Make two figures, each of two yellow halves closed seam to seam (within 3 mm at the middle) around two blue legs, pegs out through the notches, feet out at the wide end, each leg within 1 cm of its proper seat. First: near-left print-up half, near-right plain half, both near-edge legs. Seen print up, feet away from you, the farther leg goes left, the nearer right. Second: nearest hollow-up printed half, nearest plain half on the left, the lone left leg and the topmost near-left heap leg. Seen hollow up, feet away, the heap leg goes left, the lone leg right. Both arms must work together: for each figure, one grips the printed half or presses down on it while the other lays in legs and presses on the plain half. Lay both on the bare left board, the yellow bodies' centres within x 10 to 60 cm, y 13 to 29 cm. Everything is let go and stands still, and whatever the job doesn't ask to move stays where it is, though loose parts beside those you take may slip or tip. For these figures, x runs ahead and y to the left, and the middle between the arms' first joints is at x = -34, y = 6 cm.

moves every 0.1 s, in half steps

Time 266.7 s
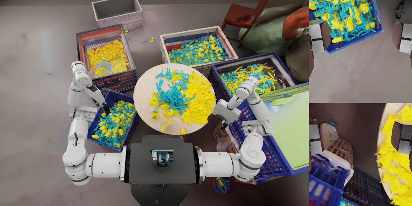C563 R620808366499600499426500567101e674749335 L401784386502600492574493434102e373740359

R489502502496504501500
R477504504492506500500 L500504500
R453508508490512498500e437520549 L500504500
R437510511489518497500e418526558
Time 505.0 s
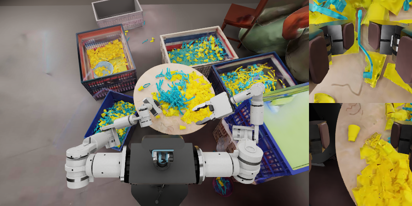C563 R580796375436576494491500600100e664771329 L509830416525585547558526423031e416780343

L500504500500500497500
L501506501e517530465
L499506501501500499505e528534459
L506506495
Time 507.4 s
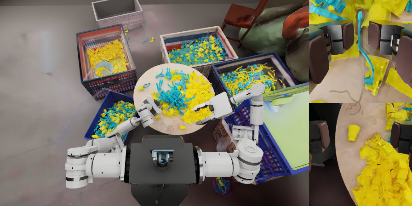C563 R580796375436576494491500600100e664771329 L510833418527584548558525423030e424788332

hold
hold
hold
hold
L500500497500500500493
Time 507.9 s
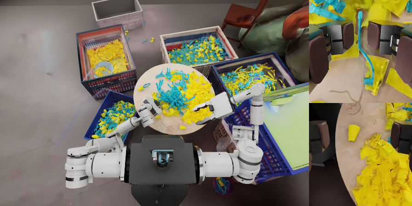C563 R580796375436576494491500600100e664771329 L510833418527584548558525423026e424788332

L502498496497500497493
L502498496
L500500497496500498500
L502500496494500497500
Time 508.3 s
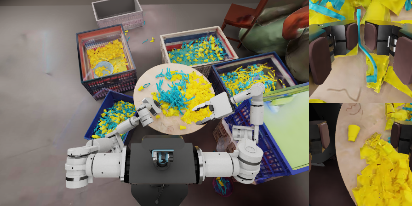C563 R580796375436576494491500600100e664771329 L510833417528585546559523423022e424788332

hold
hold
hold
L500502500
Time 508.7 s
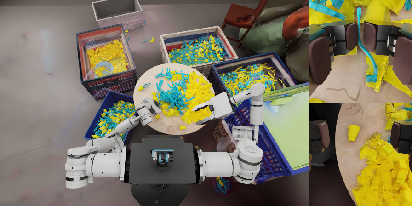C563 R580796375436576494491500600100e664771329 L509833417528585545560521422021e424788332

L500504500
L500504500
L500504500
L500504500
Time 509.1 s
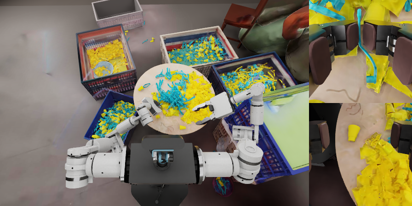C563 R580796375436576494491500600100e664771329 L510833417528585545560521422020e424788332

L500504500
hold
L501504499
hold
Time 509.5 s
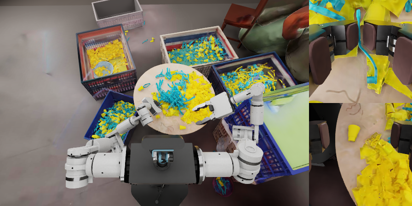C563 R580796375436576494491500600100e664771329 L510833417529585545560521423021e424788332

hold
hold
hold
hold
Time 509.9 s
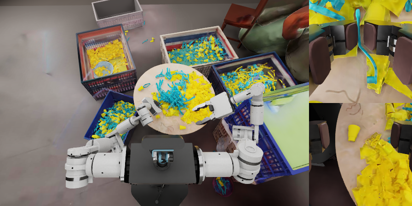C563 R580796375436576494491500600100e664771329 L510834417529585545560521423021e424789331

hold
hold
hold
hold
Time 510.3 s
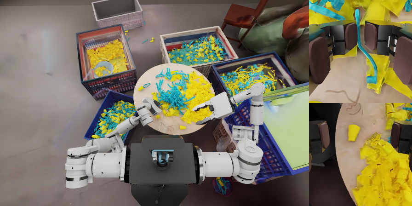C563 R580796375436576494491500600100e664771329 L510834417529585545560521422022e424789331

hold
hold
hold
hold
